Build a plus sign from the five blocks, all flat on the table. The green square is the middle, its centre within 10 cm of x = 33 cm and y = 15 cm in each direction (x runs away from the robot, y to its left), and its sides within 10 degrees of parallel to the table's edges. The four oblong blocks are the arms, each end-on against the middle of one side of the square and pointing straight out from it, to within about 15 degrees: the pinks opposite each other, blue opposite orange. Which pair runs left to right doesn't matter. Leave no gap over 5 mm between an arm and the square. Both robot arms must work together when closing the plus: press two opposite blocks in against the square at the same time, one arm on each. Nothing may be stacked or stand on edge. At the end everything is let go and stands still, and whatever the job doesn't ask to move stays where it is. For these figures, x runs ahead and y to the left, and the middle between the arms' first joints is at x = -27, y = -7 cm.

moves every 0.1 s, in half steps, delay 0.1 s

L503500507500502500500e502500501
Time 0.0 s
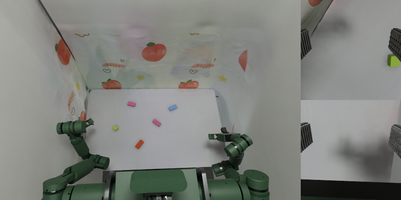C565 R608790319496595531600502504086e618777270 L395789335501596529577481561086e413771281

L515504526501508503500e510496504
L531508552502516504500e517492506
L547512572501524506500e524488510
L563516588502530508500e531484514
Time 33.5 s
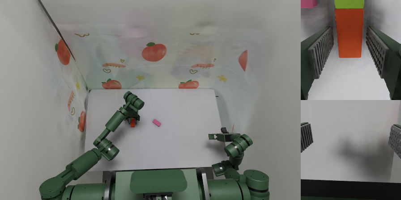C565 R608790319496595531600502504086e618777270 L468816351499599486600500495040e432745300

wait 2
L501490503
L501480503
L501474503
L501474506e488482516
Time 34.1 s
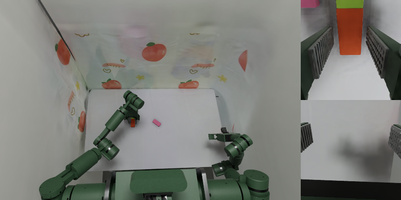C565 R608790319496595531600502504086e618777270 L468813352499599486600500495040e432744301

L501472506e487480518
L496472507
L500484504
L502496501
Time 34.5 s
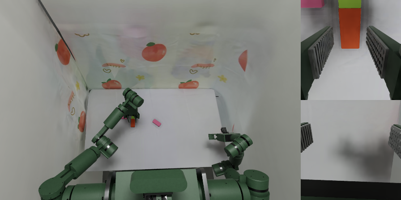C565 R608790319496595531600502504086e618777270 L468808353499599486600500495040e431741303

hold
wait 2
L467504515e482506503
L396512551506500499500e442524506
L338514572513500498500e412536505
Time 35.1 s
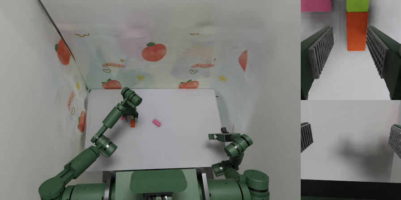C565 R608790319496595531600502504086e618777270 L458809358500599488600499495040e426742304

L361510553512498500500e425532500
L438504520e467512501
L489500503
hold
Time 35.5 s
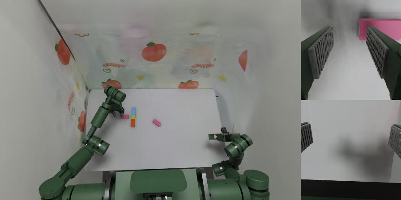C565 R608790319496595531600502504086e618777270 L441810364500600493600500496040e416747304

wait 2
R493500503e499500502
R478504512498500503500e490498508
R457506523495500504500e483496516
R433508532494502506500e475492525
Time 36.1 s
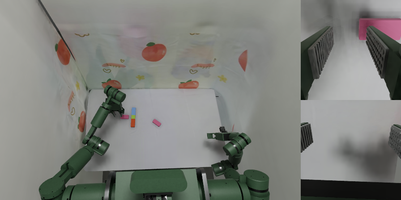C565 R603790322495595529600504504086e616776272 L441810364500600493600500496040e416747304

R413512538493502507500e466490528
R396514539490502508500e457486535
R381514540487502506500e451480541
R368516538488504504500e447474545
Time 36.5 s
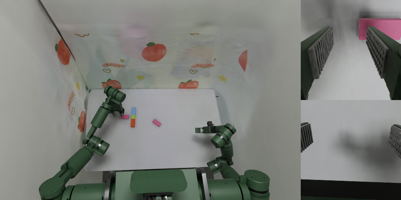C565 R581793330490597522599510501086e608773279 L441810364500600493600500496040e416747304

R362518532489506503500e444470541
R360520524488508500500e439466542
R359522519489512495500e434460542
R365524513490514494500e432456538
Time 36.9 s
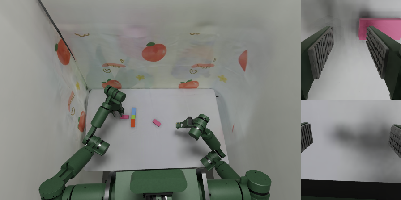C565 R551798336491599515599510493086e595766287 L441810364500600493600500496040e416747304

R377524509494516491500e433454532
R388526506497520489500e434450527
R403526506501524487500e434448523
R421526510504526486500e437448518
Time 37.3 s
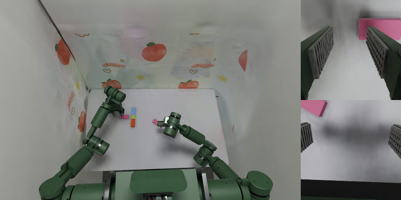C565 R526804337501599512597502476086e581756293 L441810364500600493600500496040e416747304

R435524514507526488500e440450513
R448520520512528488500e444452507
R463514526514530490500e447452502
R472508530514528492500e452456501
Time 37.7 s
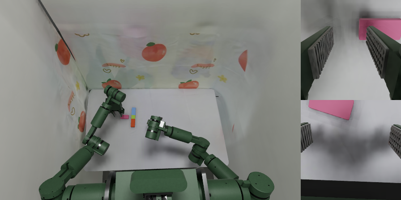C565 R515809342512598518590497456086e569745295 L441810364500600493600500496040e416747304

R479502530514526492500e459460498
R487500529515524495500e463466496
R493496526514518497500e474476496
R497496520509514496500e482482496
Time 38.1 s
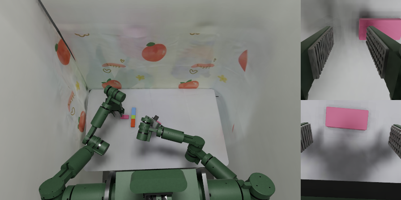C565 R512809348520595525580499441086e562739295 L441810364500600493600500496040e416747304

R497498512506508499500e488488497
R498498503e498498499
hold
hold
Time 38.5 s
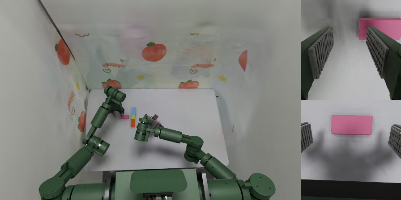C565 R511809349521594527578500438086e560737294 L441810364500600493600500496040e416747304

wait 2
R502512504504500498492
R506522506509500494492
R507526504510500492493
R505524503509500494500
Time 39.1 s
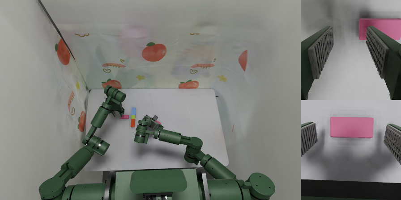C565 R512812350525592532578500438076e559738293 L441810364500600493600500496040e416747304

R503514502
R502514504
R505518508
R504514505
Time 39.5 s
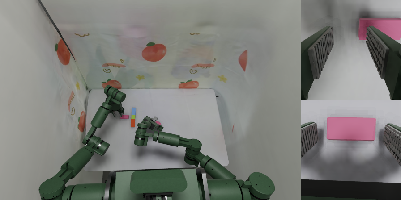C565 R513816351526591534578501438076e558740291 L441810364500600493600500496040e416747304

R503510502498500499492
R503508502498500499492
R502504501500500500482
R500502500500500500489
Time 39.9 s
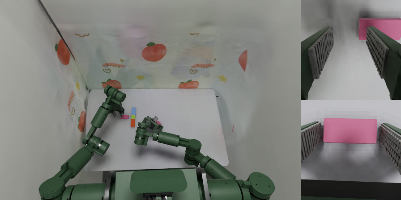C565 R513818351526591533578500438063e558740291 L441810364500600493600500496040e416747304

R500500500500500500494
hold
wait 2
R500490500500500500507
R500480500
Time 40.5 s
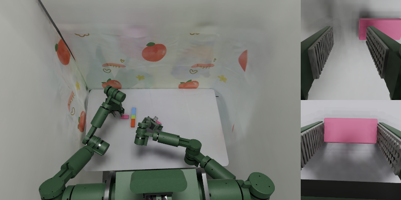C565 R513817351526591533578500437061e558740291 L441810364500600493600500496040e416747304

R499474502497484493500
R499472502493470489500
R499472502491466488500
R501472503490466489500
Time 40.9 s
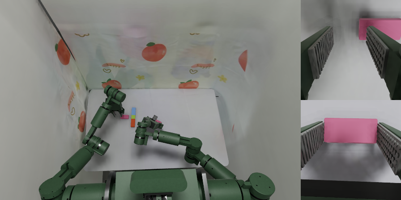C565 R513811351527590533588492453061e559738293 L441810364500600493600500496040e416747304

R502484501494482494500
R500496500
hold
hold
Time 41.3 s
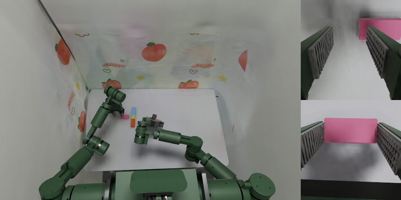C565 R513809351526591533591488460061e559737294 L441810364500600493600500496040e416747304

hold
R476502516501490506500e501502498
R424504547505468519500e504510498
R392500565509454527500e509518496
R415496551509464520500e507514497
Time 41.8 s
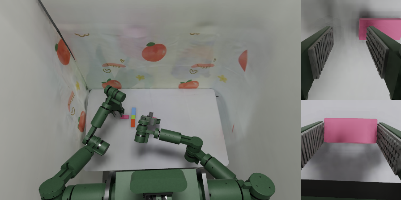C565 R499809360507591541598501481061e560738294 L441810364500600493600500496040e416747304

R467498519505486508500e501506498
R496500502
hold
hold
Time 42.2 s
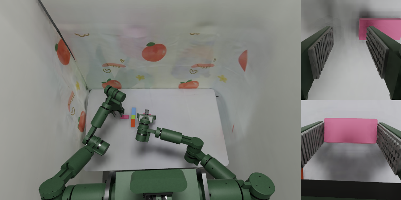C565 R495809363502590543599505487061e560740293 L441810364500600493600500496040e416747304

hold
R500510500499494497500
R500520500499490494500
R501524498499490494500
R499522497500488496500
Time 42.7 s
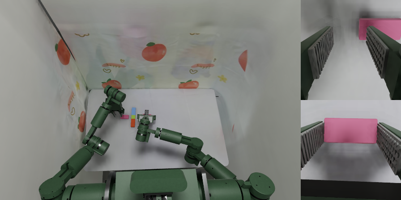C565 R495812363502591542600502493061e560740293 L441810364500600493600500496040e416747304

R500524500500494496500
R502524501
R500512500
R500508500
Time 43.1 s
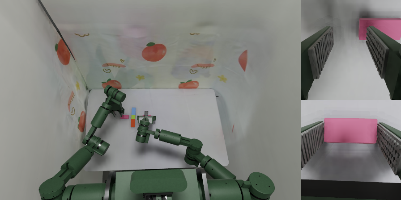C565 R495817363502591542600500495061e559741292 L441810364500600493600500496040e416747304

R498508499
R501506498500498500514
R500502500500498500514
R500500500500500500511
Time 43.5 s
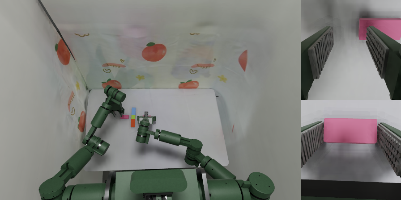C565 R495818363502590543600500496070e560742291 L441810364500600493600500496040e416747304

hold
hold
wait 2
R499492497
R500486493
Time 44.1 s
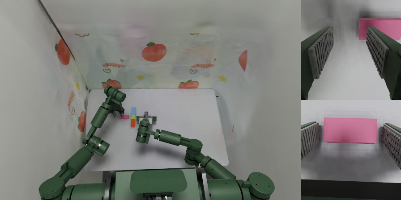C565 R495817362502591542600500496073e560742291 L441810364500600493600500496040e416747304

R499480490
R499476490
R497476489488496512500
R497476486476492523500
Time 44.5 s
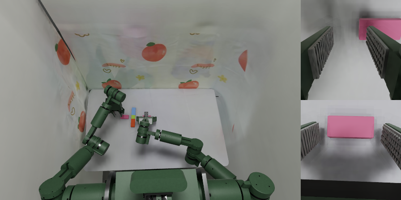C565 R494812360498592539600503497073e563742294 L441810364500600493600500496040e416747304

R500480493474492526500
R500484496474492526500
R501492498486496515500
hold
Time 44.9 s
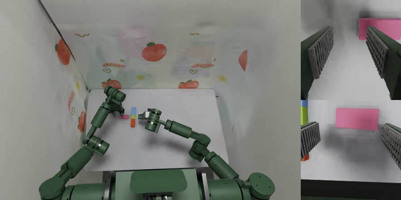C565 R494809358481595523598519500073e572743299 L441810364500600493600500496040e416747304

hold
hold
hold
R510502504500500500460 L500500500500500500460
R519506507497500501460 L500500500500500500460
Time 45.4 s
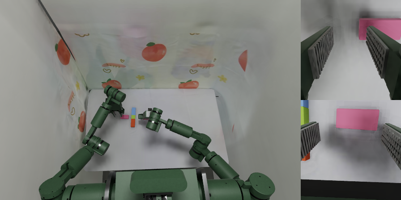C565 R495809358481595523598519500064e573743299 L441810364500600493600500496030e416747304

R524508508497500501460 L500500500500500500470
R524506508500500500460 L500500500500500500490
R524506508500500500476
R522506506499498502491
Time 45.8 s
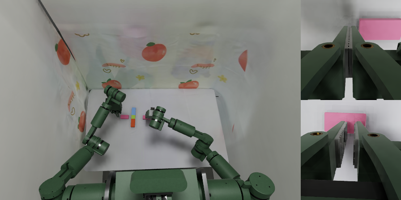C565 R500811360481596522598520500000e577745300 L441810364500600493600500496000e416747304

R522506506
R525508506e510518492
R525508506e508518491
R521508504
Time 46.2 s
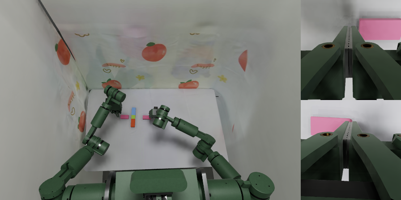C565 R505812361480596522598521501000e580748300 L441810364500600493600500496000e416747304

R513514506
R503522502
R497520498 L497506501
R494516499 L497512501
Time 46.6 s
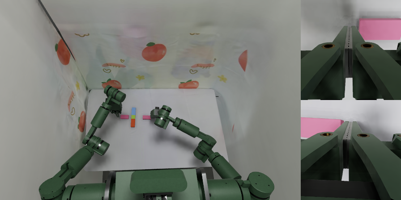C565 R506816362480596522598521500000e581750299 L441811365500600493600500496000e416747304

R488508500 L497514501
R486504500 L497512501
R480500502 L498518499
R476500501e471492494 L498524499
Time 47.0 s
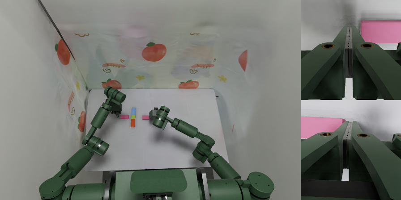C565 R503817362480596522598520500000e578749298 L441814365500600494600500496000e416748304

R484500499e479496492 L498516499
R485500498 L503508499
R483500501 L507508500
R485498502 L506508499
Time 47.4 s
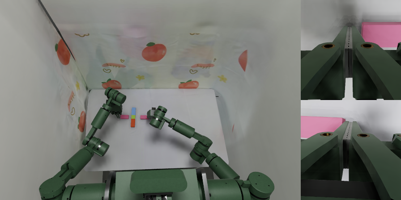C565 R499817362480596522598520500000e574747297 L441817365500600493600500496000e416749303

R486498500 L506504499
R484500499 L507502500
R486500500 L509502501
R490500501 L507500500
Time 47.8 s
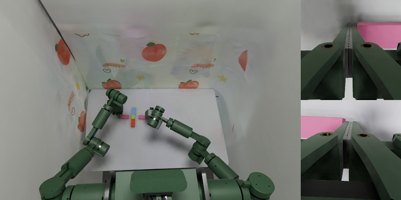C565 R496817362480596522598520500000e571745297 L443817364500600493600500496000e417749303

R490500501 L507500500
R490500501 L507500500
R490498501 L507500500
R491498499 L507500500
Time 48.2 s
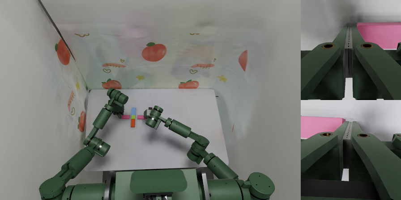C565 R494817363480596522598520500000e569744297 L444817364500600493600500496000e418748303

R491500499 L506498499
R493500500 L503498499
R494500501 L504500500
R494500501 L506500501
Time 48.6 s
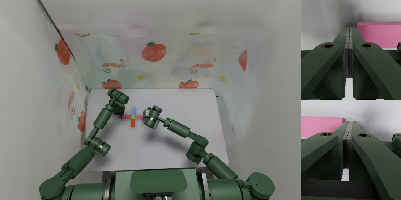C565 R493817363480596522598520500000e568743297 L445817364500600493600500496000e418748303

R494500499 L504500500
R494500499 L504500500
R496500500 L506500499
R496498500 L506500499
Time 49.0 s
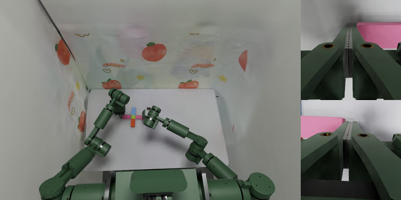C565 R492817363480596522598520501000e567742296 L446817364500600493600500496000e419748303

R497498501
R497500501 L503500499
R494500501 L504500500
R494500501e500490507 L504500500
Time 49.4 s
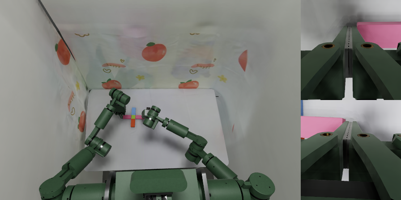C565 R491817363480596522598520500000e566741297 L447817364500600493600500496000e419748303

R496500500e500490507 L504500500
hold
R497500501 L503500499
R494500501 L506500499
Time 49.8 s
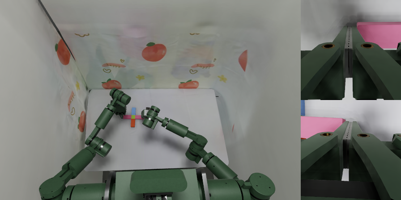C565 R490817363480596522598520500000e566740297 L448817364500600493600500496000e420747303

R494498501 L506500499
R496498500
hold
hold
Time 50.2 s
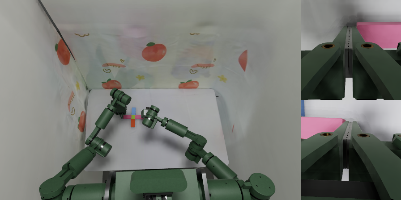C565 R490817363481596522598520500000e566740297 L448817364499600493600500496000e420747303

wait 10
R503498499 L496498500
R508496498 L490496501
R511488497 L490488501
R513478498 L488478500
R509474501 L490474501
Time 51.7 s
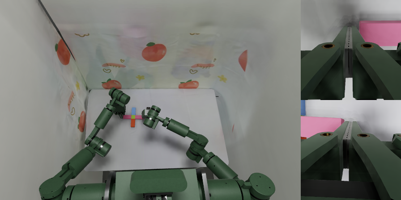C565 R492814362480596521598520501000e568741298 L446815364500600493600500496000e419747303

R508474503 L492474502
R506474501499500502540 L493474503500500500540
R504472500499500502540 L496472502500500500540
R504472500500500500540 L497472501500500500540
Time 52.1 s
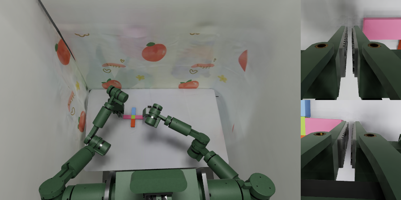C565 R493809362479596521598521501025e570740300 L444809364500600493600500496025e418745305

R502472501500500500540 L497472501500500500540
R502472501500500500540 L499472502500500500540
R502472501500500500535 L499472502500500500535
R500472500500500500519 L499472502500500500519
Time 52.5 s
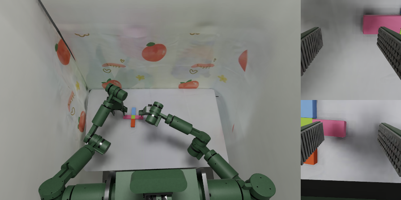C565 R494803363480596521598521501077e570738301 L444803364500600493600500496077e419743306

R500472500500500500507 L499472502500500500507
R500484500 L499484502
R500496500
hold
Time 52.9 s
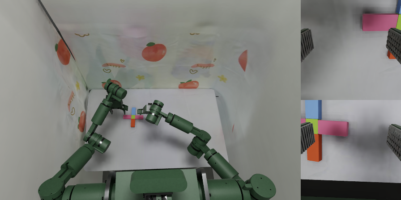C565 R494799363480596521598521501083e570736302 L444800364500600493600500495083e419741307

hold
hold
hold
hold
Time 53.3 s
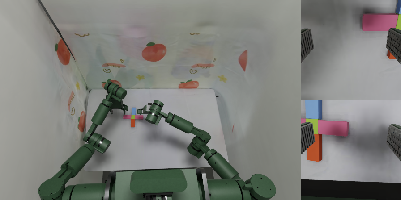C565 R494799363480596521598521501083e570736302 L444800364500600493600500495083e419741307

hold
hold
hold
hold
